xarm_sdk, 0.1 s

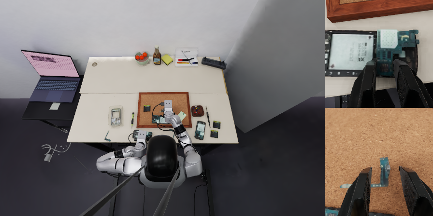R 412 -29 55, 74 4 -67, 5 -100 0, 33. L 200 129 23, 64 -10 -76, -13 -99 2, 20. Camera -46 -2 1002, 44 1 -90, 1 -100 -1
right.set_servo_cartesian([412.2, -28.8, 55.2, 179.8, -48.0, 3.3])
right.set_gripper_position(341)
left.set_servo_cartesian([199.7, 128.8, 22.7, 178.8, -40.6, -6.6])
left.set_gripper_position(208)

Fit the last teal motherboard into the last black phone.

right.set_servo_cartesian([412.2, -28.8, 55.3, 179.8, -48.0, 3.3])
right.set_gripper_position(355)
left.set_servo_cartesian([199.4, 130.4, 18.7, 178.8, -40.3, -6.3])
left.set_gripper_position(160)
